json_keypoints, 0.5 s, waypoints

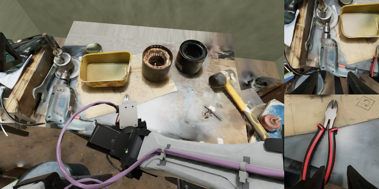R 199 28 59, 60 5 -80, 11 -99 2, 27. L 274 272 317, 48 1 -88, -1 -100 -1, 35. Camera 61 2 573, 43 -4 -90, -4 -100 2
{"right": {"points": [126.6, 22.2, 154.2, 196.3, 51.6, 58.1, 201.5, 4.8, 59.0]}, "left": {"points": [216.8, 271.8, 422.9, 273.6, 245.0, 317.0, 274.2, 299.9, 317.6]}}

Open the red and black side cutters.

{"right": {"points": [162.6, 32.3, 107.5, 234.2, 62.3, 13.1, 240.0, 16.2, 14.2]}, "left": {"points": [216.8, 271.8, 422.9, 273.5, 245.3, 317.0, 274.2, 299.7, 317.6]}}
